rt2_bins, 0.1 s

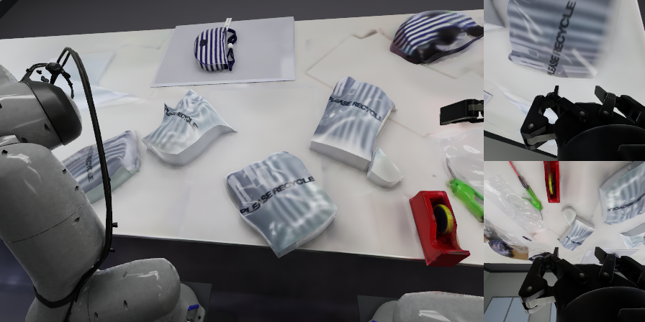R 349 -345 408, 49 1 -87, -2 100 0, 89. L 485 814 161, 14 11 -98, -72 69 -2, 89. Camera -6 -7 838, 51 16 -84, 9 -99 -13

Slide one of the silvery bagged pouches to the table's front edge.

0 128 128 128 128 128 128 1 130 136 124 128 130 129 0
